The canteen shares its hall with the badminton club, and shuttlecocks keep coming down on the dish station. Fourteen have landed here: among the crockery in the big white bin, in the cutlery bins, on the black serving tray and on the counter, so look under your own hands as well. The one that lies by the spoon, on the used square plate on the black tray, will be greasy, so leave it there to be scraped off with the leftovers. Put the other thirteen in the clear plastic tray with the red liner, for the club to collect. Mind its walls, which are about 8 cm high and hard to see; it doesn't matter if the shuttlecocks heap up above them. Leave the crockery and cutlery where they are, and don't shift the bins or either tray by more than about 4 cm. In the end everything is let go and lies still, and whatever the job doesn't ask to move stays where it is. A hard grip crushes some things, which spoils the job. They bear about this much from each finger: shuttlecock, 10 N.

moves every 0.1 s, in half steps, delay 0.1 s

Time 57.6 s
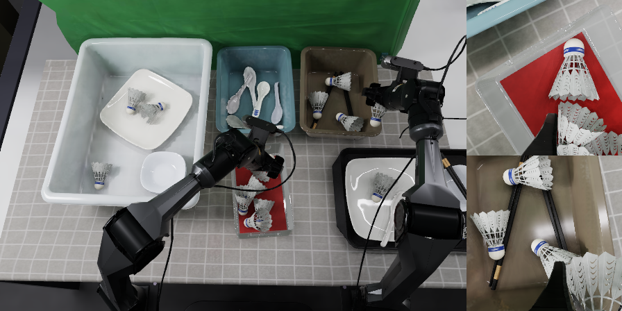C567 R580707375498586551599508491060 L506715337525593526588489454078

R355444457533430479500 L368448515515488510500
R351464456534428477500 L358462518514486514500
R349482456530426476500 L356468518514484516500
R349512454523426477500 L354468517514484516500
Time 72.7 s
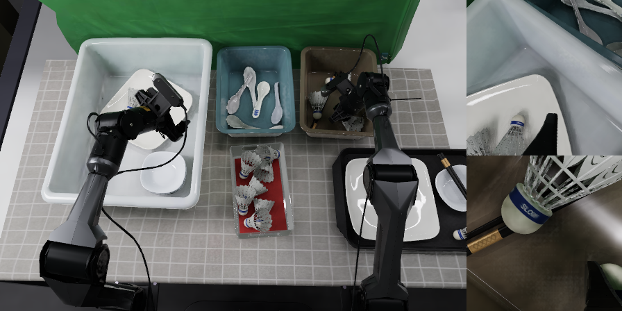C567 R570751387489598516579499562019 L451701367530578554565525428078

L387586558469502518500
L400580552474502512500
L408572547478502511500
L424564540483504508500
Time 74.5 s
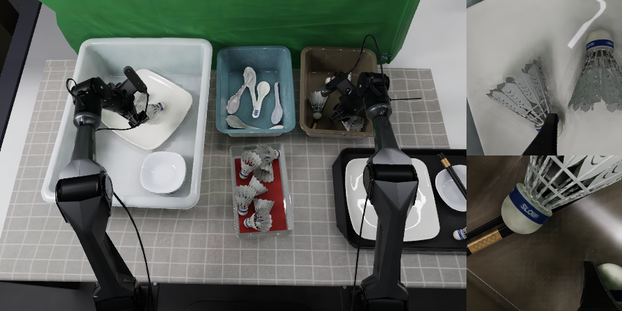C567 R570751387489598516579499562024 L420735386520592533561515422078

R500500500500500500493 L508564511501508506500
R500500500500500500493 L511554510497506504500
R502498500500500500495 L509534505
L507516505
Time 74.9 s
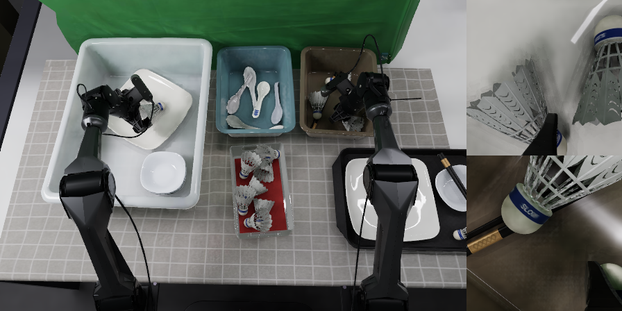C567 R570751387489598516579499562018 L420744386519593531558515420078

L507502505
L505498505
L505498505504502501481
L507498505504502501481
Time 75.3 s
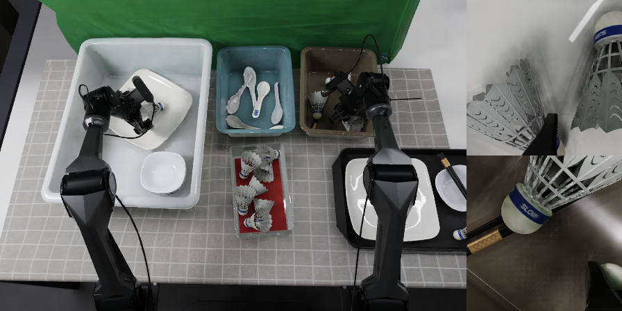C567 R570751387489598516579499562018 L420745386519593531558515420069

L507500505504500501491
L506500503
L506482499504500501500
L505466495506500501500
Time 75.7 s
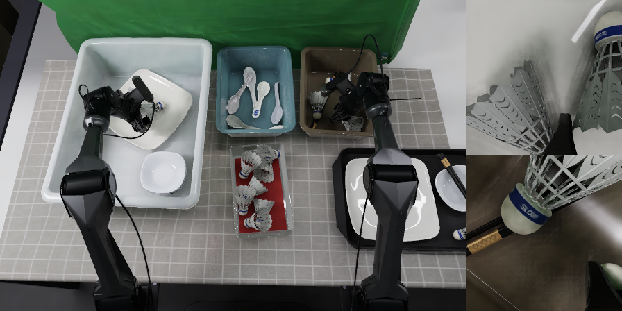C567 R570750387489598516579499562018 L420745387518593532558516420061

L502436488512500502500
L500414484516500504500
L507400479518502505500
L509396477519502507500
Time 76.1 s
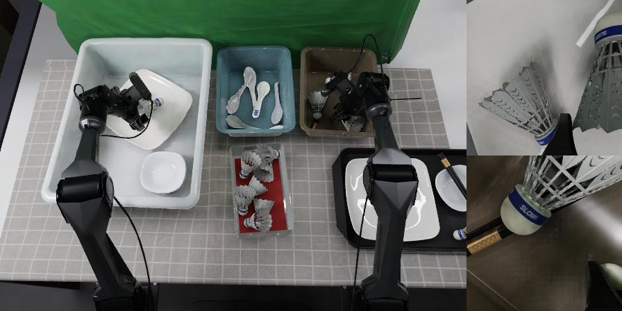C567 R570750387489598516579499562018 L420733385517591538557522421061

L518416472515506506500
L526436471511508506500
L523466481505506505500
L518484488
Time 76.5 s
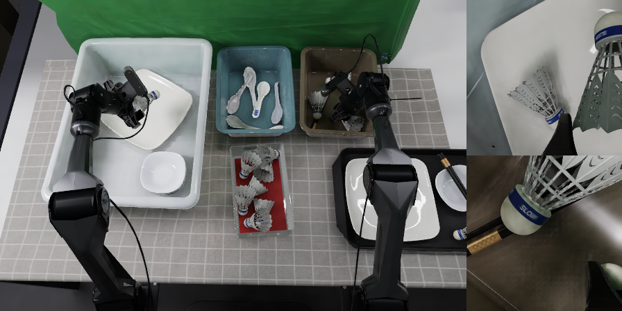C567 R570750387489598516579499562018 L422721382516588544555529422061

L509496493
L507498495
L507496495
L507496495
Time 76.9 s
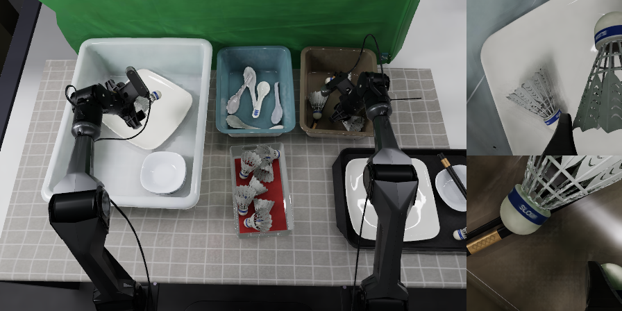C567 R570750387489598516579499562018 L423721381515588544554530421061

L507494495
L507494495
L507494497
L508494497
L507494497
L507494497
L508494497
L507494497
L507494497
L507494497
L507494497
L508494497
L507496497
L505498497
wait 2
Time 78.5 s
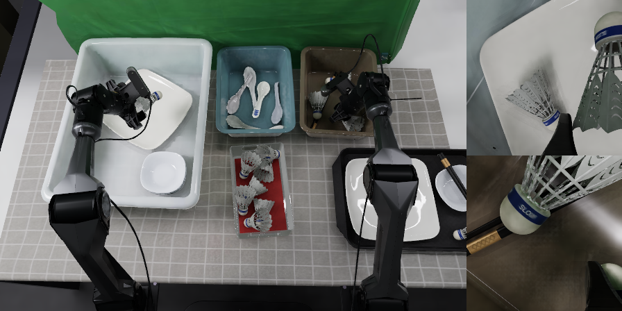C567 R570750387489598516579499562018 L423721381515589544554530421061

hold
hold
hold
hold
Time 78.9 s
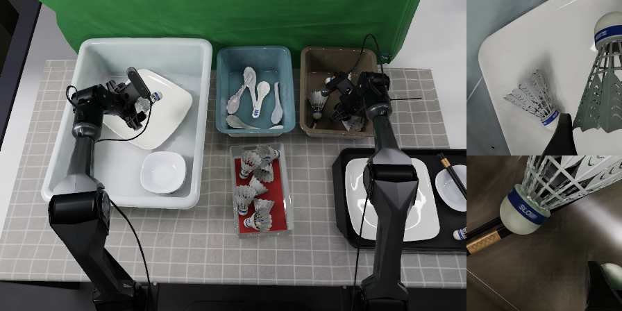C567 R570750387489598516579499562018 L423721381515589544554530421061

hold
hold
R498484500504500499500 L507478493504504503500
R498466502506500499500 L514458484509506505500
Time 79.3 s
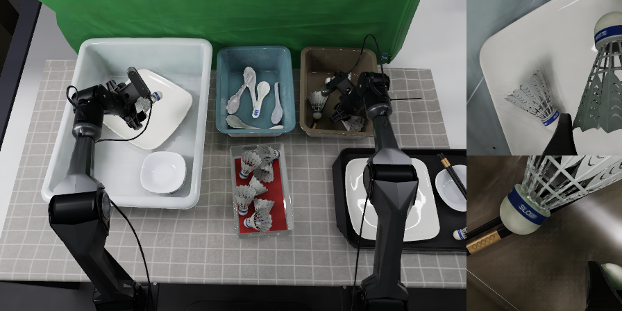C567 R570750387489598516579499562018 L424720380515588545553531421061

R498438500510500499500 L545436468514520514500
R498412500516500498500 L571428456519534525500
R491398493518498499500 L605430442521552537500
R486396486519496497500 L626434435524562544500
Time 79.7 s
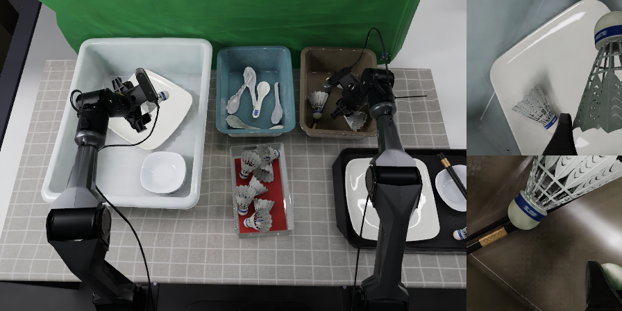C567 R570738388489597523579494561018 L435708374513585551536543418061

R477418480515494496500 L635438434527570550500
R469438477510492497500 L637440435533574553500
R474466484507494497500 L635448434534578555500
R485484494504496499500 L634454436536580556500
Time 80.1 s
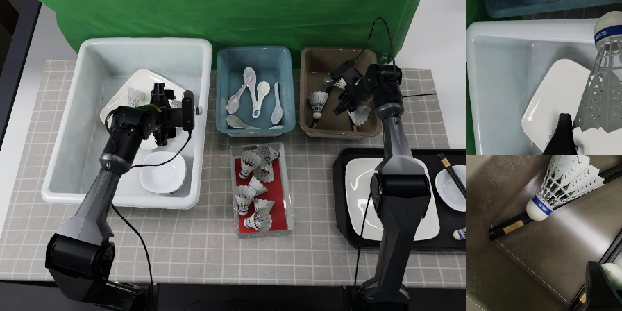C567 R567727384489595528577490563018 L456699363513580558492559420061

R492494501 L630486438532580557500
R497496504 L630516438530580561500
R498496502 L630546438527580563500
R498496502 L632560438525580564500
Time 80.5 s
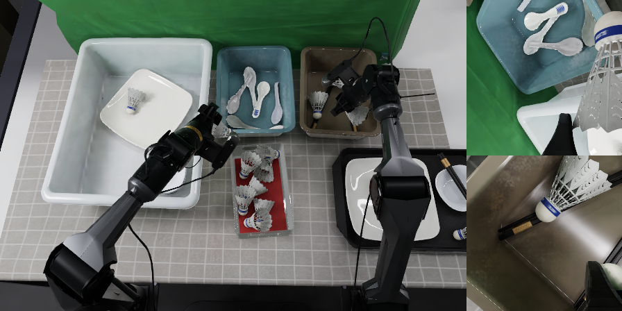C567 R566727384489595528577490564018 L482698350519574565435559452061

R497498504 L634570440523578562500
R497496504 L634578440524576560500
R497494504 L623582443523568554500
R497496504 L615580446519562547500
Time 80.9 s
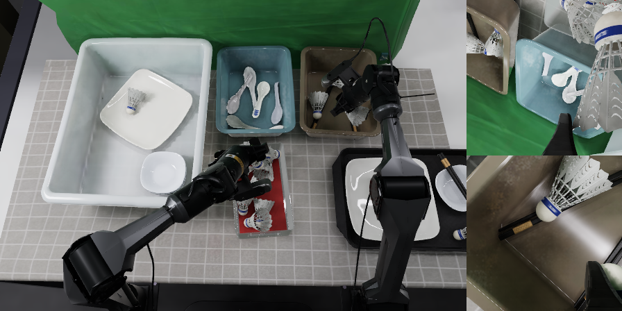C567 R566727384489595528577490564018 L504709339525572565407536495061

R497496504 L585586458514548542500
R497496504 L561592466508538540500
R497496504 L531590480502524531500
R497496504 L510586489496512526500
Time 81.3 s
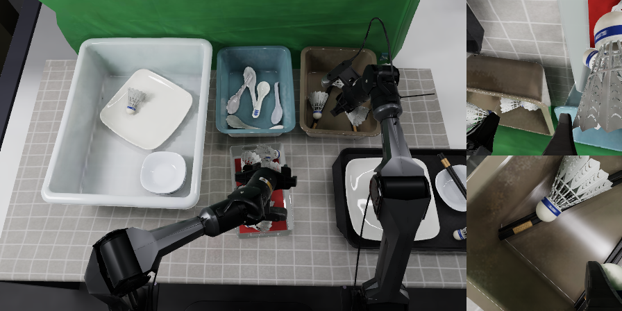C567 R566727384489595528577490564018 L516722332526573563403518519061

R497494504 L499570494495506520500
R498496502 L497558495495504518500
L496538499498504512500
L498524500499502508500
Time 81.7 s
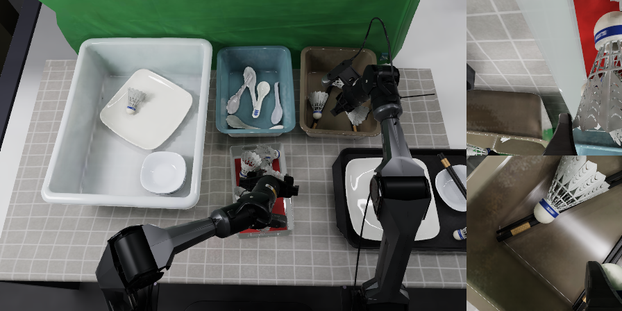C567 R566726384489595529577489563018 L516730331522577561403511520061

L498518502499502506500
L498516502499502506500
L498516502499502506517
L496516501499502506517
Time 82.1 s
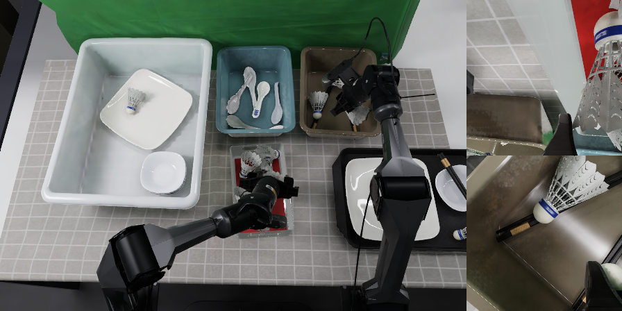C567 R566726384489595529577489563018 L516730331522577560403511520069

L496516501499502506509
L496516501499502506500
L495516503499500506500
L495514503499500506500
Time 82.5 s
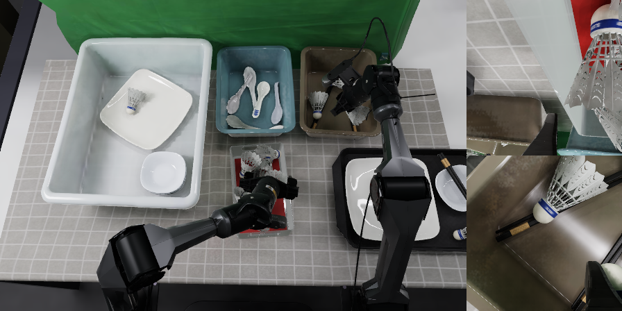C567 R566726384490595529577489563018 L516731331522577560403511521078

L495512503
L495510503
L495510503
L495510503
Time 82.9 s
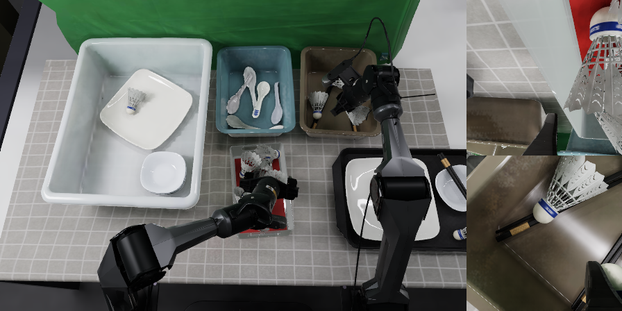C567 R566726384490595529577489563018 L516731331521577560403511521078

L498506502
L498504502
hold
hold
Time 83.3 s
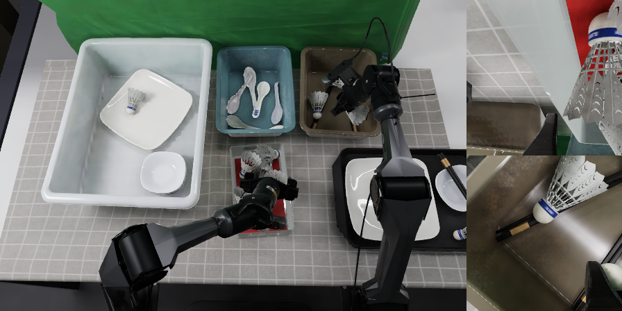C567 R566726384490595529577489563018 L516733331520577560403509521078

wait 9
L490476501503498496500
L482456499503494490500
R486492488 L454430514499478478500
R471486478 L430414526496462469500
R447474460502496500500 L398410548490440458500
R431466448 L380414560487426450500
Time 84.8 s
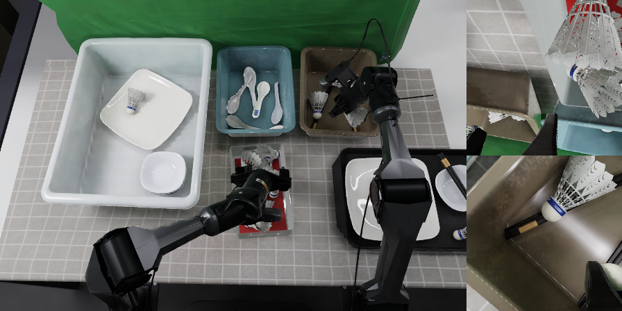C567 R563725381490595529576489564018 L509721334522574564402520510078

R413458433503496505500 L375420567486418445500
R402454425507498505500 L377422567484416441500
R395452418509500507500 L384420564487416436500
R393452418511500510500 L390416563489416434500
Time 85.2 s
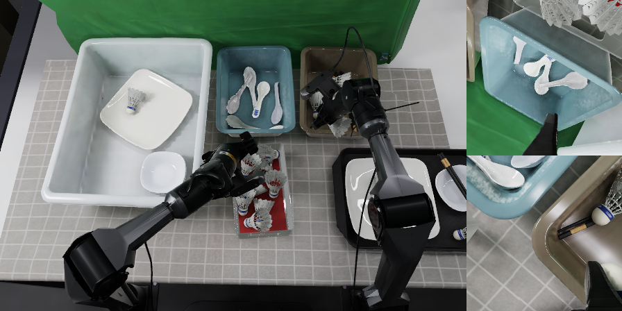C567 R546716368487594532574488566018 L486707348511574567422547460078

R391468416510500512500 L394418562492416432500
R389482415508500511500 L396422562492418430500
R387504413503498510500 L394444562490416432500
R387520413499496510500 L394462562489416434500
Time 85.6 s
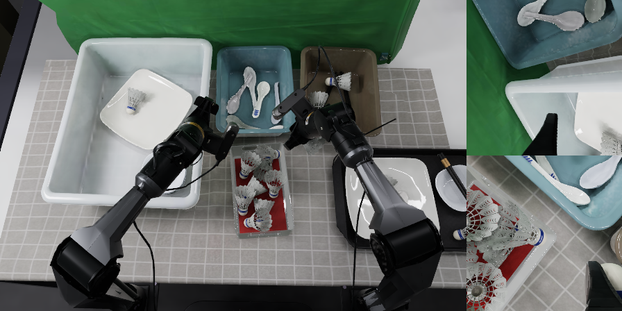C567 R526712352481591536573489567018 L468694360504573568469565431078

R393528416497492510500 L392506565481416437500
R396532420497490508500 L391544567474416440500
R409536430495490505500 L389570569472416441500
R420542438493492503500 L389578571472414441500
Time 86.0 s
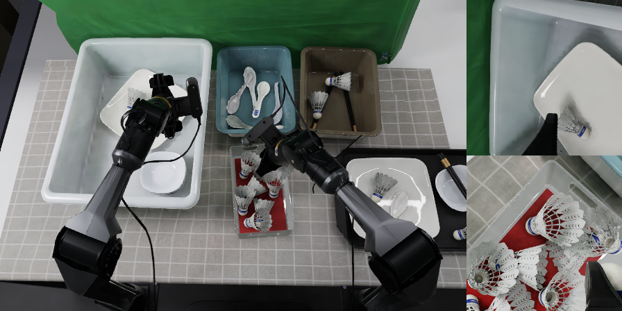C567 R508717338475591532569494572018 L448698372497581559526558423078

R442556455490496497500 L389578573478418444500
R462572472487498492500 L389578573482420445500
R482578487488500488500 L395572570487430452500
R493574493488500488500 L404566565490436456500
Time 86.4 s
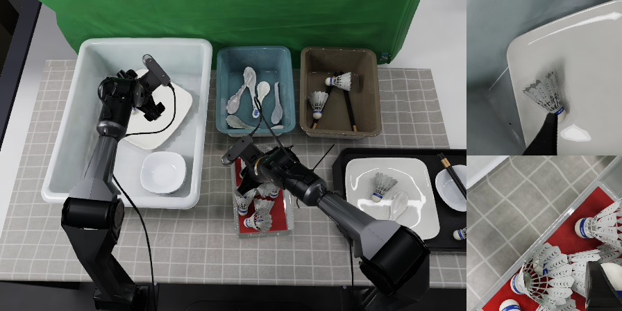C567 R500724331475593527567496575018 L430711383495588548567538436078

R498558498489500490500 L419558557495448465500
R500546500491500491500 L432552551498458469500
R500530500495500495500 L450546541499468476500
R500518500 L463544535499474480500
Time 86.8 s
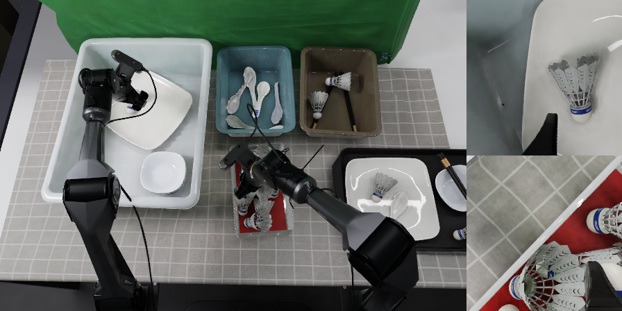C567 R500733331480595522566496575018 L413723393498591542589521459078

R500512502 L478534527498484486500
R500512502 L489526521499490490500
R500512500498500498537 L496512512501494494500
R500512500498500498537 L501500508503496494500
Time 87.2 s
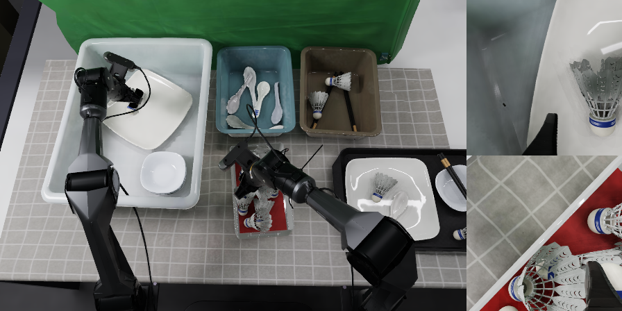C567 R500733331480595523566496575031 L410730396499592540592517464078

R500512500496502497523 L503494507505496495500
R500512500496500497505 L503492505505496495500
R500512500 L503492505503496494500
R500510500 L503492505505496495500
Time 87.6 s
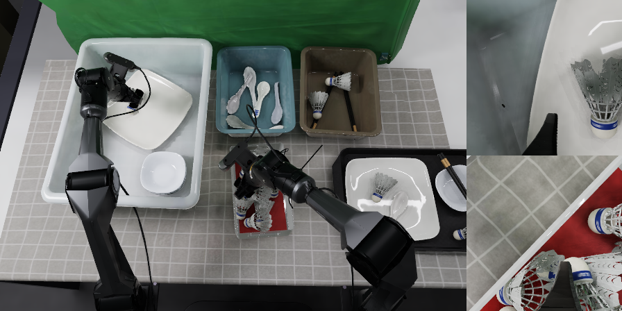C567 R500733331480595522566496575054 L410730396499592540592517465078

R500510500 L503492505505496495500
R500510500 L503492505503496496500
R500508500 L503494505503496496500
R500504500 L503494505505496495500
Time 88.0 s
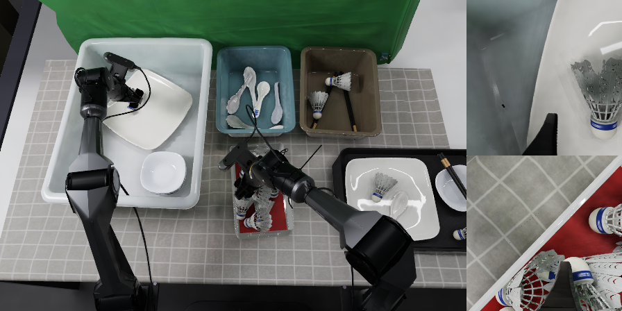C567 R500734331481596522566496575054 L410730397499592540592516465078

R500504500 L504494503503496496500
R500504500 L504494503
R500504500 L503494505505498497500
R500504500 L503494505
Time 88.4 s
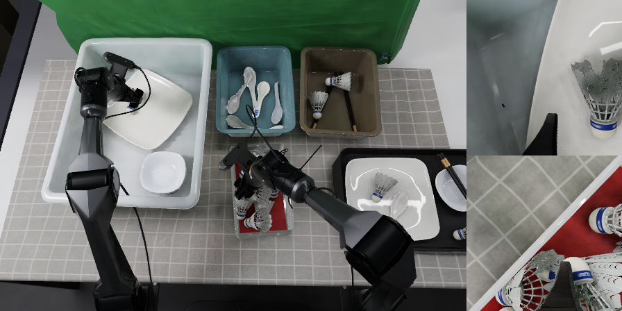C567 R500734331481596522566496575054 L410730397499592540592516465078

R500504500 L503494505
L504494503
L503494505
L503492505
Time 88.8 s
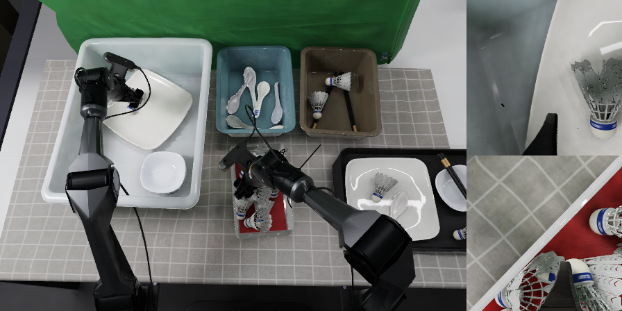C567 R500734331481596522566496575054 L410730396499592539592516465078

L503490505505498497500
L503490505505498497500
L503492505505498497500
L503490505505498497500
L503490505505498497500
L503490505505498497500
L503490505505498497500
L503490505505498497500
L503492505
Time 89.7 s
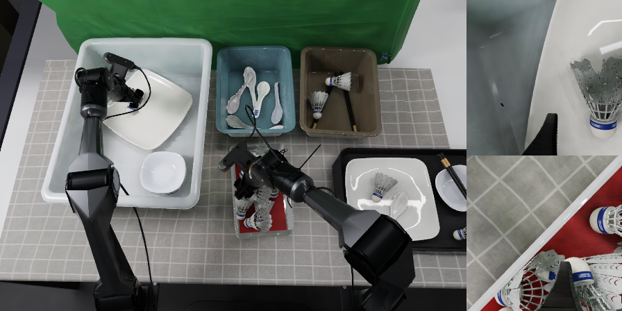C567 R500734331481596521566496575054 L410730396499592539592516465078

L501492504
L499494504
L500494502
L500494502
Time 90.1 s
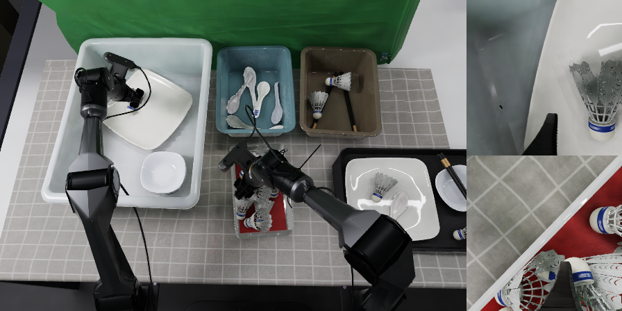C567 R500734331481596521566496575054 L410730397500592540593515466078

R506484503504504503500 L506504517504496499500
R513466508505506505500 L511516534508494499500
R533450527507516509500 L517532551512488502500
R550438544506526511500 L522546560512486502500
R575442571503538510500 L519554551508490503500
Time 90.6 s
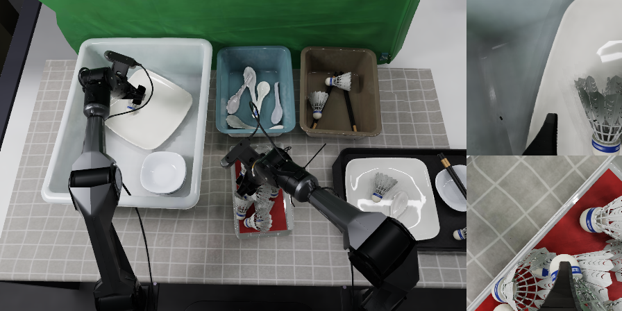C567 R504729334480595525570496571054 L411734403498590544595516472078

R586448587498546512500 L511554538504492503500
R597456597496550512500 L505544525
R599462599494550511500 L501534518
R601476601492550511500 L502518512
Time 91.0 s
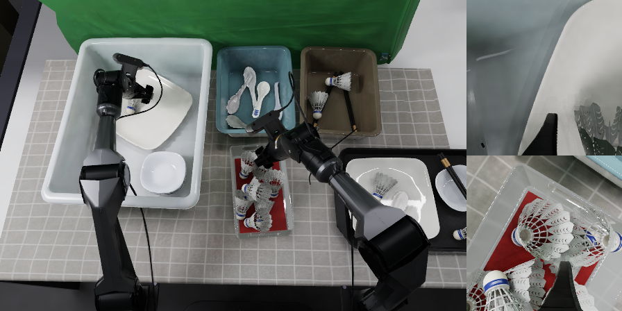C567 R518721350481594530586501551054 L412743407496590544596516476078

R601484599490548513500 L505506509
R601496599490546513500 L505500507
R601504599490544513500 L505502505
R597510597492540511500 L505502505500502502481
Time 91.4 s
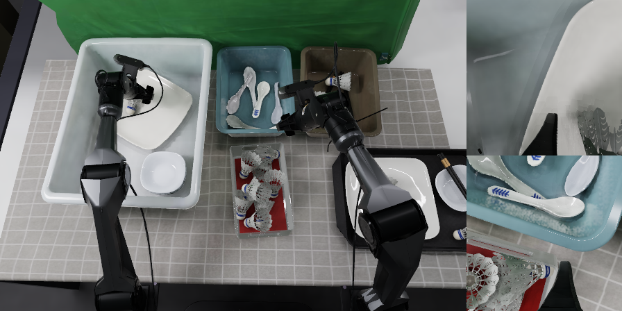C567 R535719368483594530596509527054 L412743408496589545596517476078

R594512592494538511500 L505502505500502502481
R583516583496532512500 L506504503500502502490
R574520573499526510500 L506506499
R554534558497520508500 L511488492
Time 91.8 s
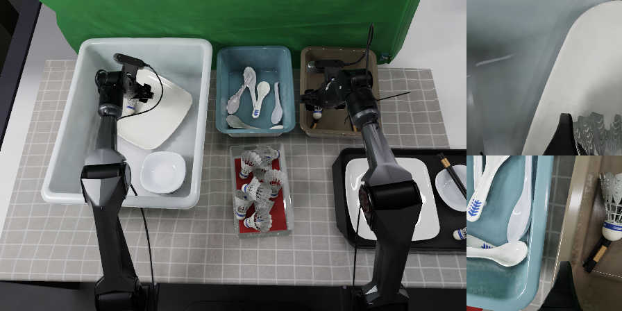C567 R549722383483593531599515509054 L412743408496589546596517476061

R540546546493514505500 L517468482500504502500
R522550531492510503500 L533444466500506502500
R511550520492506503500 L547424454500510502500
R506538511494504501500 L555428455502510502500
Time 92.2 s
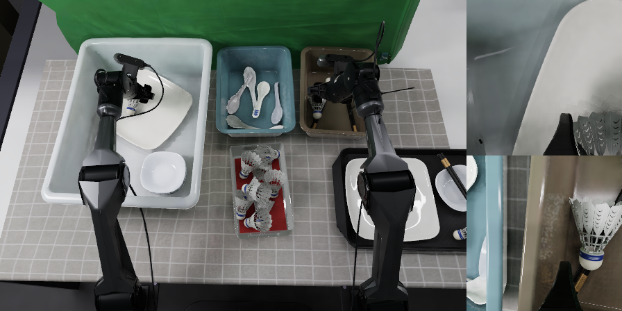C567 R554730389483594529599516503054 L415738405496589545595517475060

R505528507 L555440457500512502500
R505514505 L537468471500508502500
R505504505 L518486484
R505500505 L507498493
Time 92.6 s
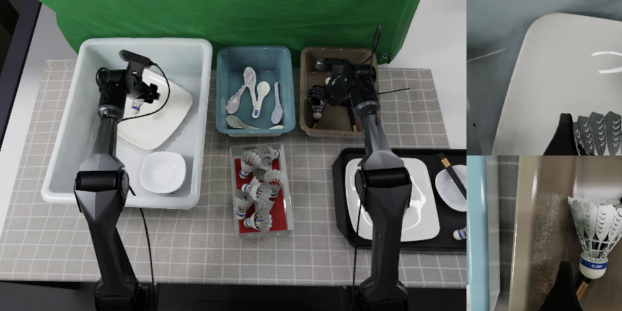C567 R554735390483595526599516502054 L422729399499589546594517470060

R505500505 L505500497
R505498505 L504498499
R503498505 L504496499
R505498505 L504494501
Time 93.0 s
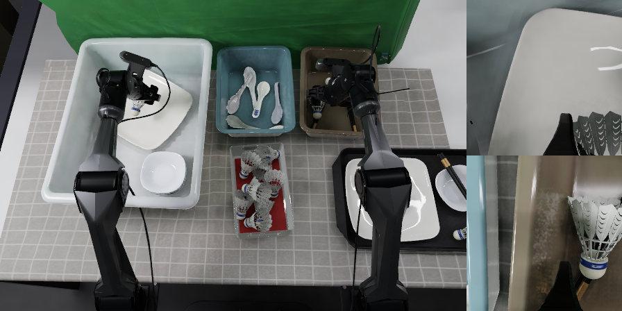C567 R554735390483595526599517502054 L422729399499589545594517470060

R505498505 L504494501
R505498505 L504496501
R505498505 L504494501
R505498505 L504494501
R503498505 L504494501
R503498505 L504494501
R503498505 L504494501
R503498505 L504494501
R503498505 L504494501
R503498505 L504494501
R504498503 L502496500
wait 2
